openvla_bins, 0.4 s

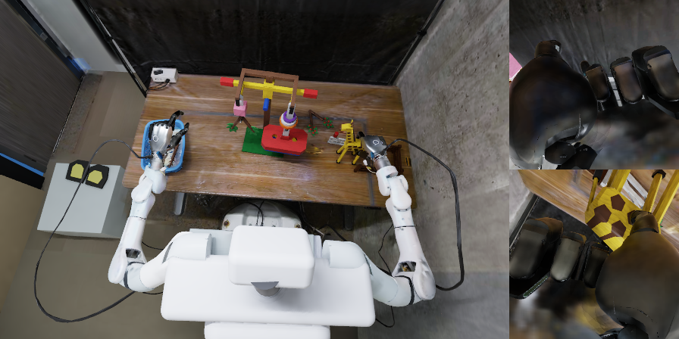R 475 -114 1199, -3 -8 100, -15 99 7, 42, tips -30 -135 241, -29 -190 242, -7 -144 142, 13 -145 137, 32 -150 128. L -282 -200 1042, 52 -66 54, -29 -73 -62, 37, tips -35 145 233, -35 192 233, -12 152 144, 5 158 133, 24 163 123. Camera 1254, 0 -36 -93

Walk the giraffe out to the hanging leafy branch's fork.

89 145 122 128 126 123 0 128 128 128 128 128 128 128 128 128 128 128 128 128 128 128 128 128 128 128 128 128 106 128 128 128 128 128 128 128 128 128 128 128 128 128 128 128
